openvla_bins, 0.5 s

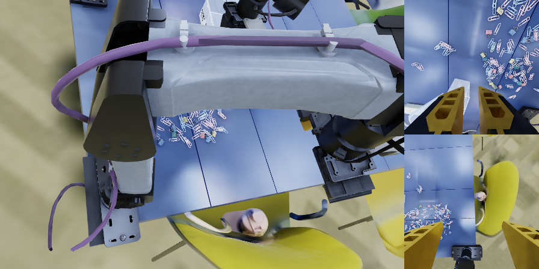R 191 34 455, 7 32 95, 21 92 -33, 93. L 78 -263 762, -35 42 84, -85 24 -48, 18. Camera 626, 38 -40 -84

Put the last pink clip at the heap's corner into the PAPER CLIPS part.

128 128 128 128 128 128 255 106 165 113 138 114 83 50
